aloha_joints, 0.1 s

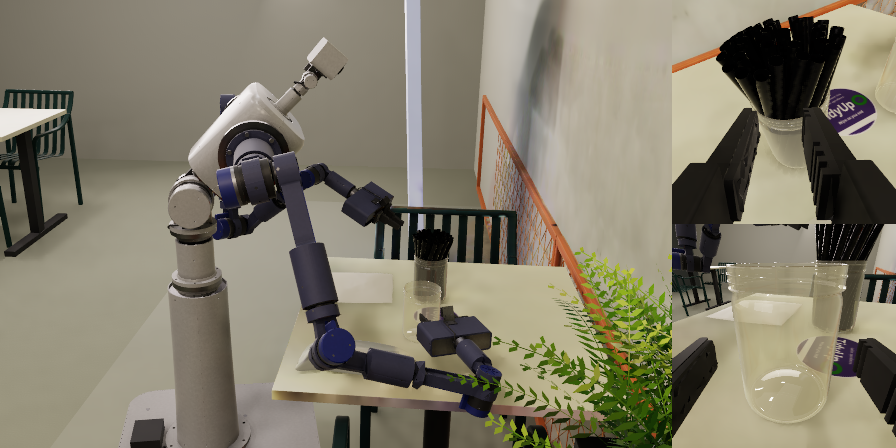R joints -32 55 76 -65 123 101 -106, 558 -304 100, -15 99 -3, 99 15 -1, 62. L joints 46 101 -44 -121 14 62 7, 536 68 207, 72 -55 -42, -65 -75 -15, 19. Base. Camera 124 -1829 912, 12 93 -34, 99 -12 0
[0.796, 1.765, -0.768, -2.113, 0.238, 1.090, 0.123, 0.23, -0.556, 0.956, 1.329, -1.134, 2.155, 1.770, -1.850, 0.76, 0.000, 0.000, 0.000]

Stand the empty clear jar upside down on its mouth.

[0.802, 1.763, -0.763, -2.098, 0.229, 1.064, 0.123, 0.05, -0.548, 0.956, 1.329, -1.127, 2.153, 1.777, -1.860, 0.99, 0.000, 0.000, 0.000]
